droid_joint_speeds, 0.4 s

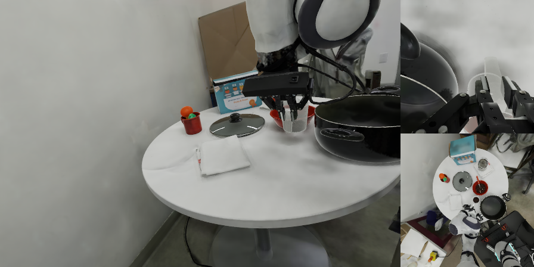R joints 36 24 -33 -142 -29 164 108, 482 -20 121, 9 -32 -94, 96 28 0, 22. Camera 189 462 345, 78 -49 -39, -59 -78 -22

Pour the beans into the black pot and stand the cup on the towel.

[0.00, 0.00, 0.00, 0.00, 0.00, 0.00, 0.00, 0.99]
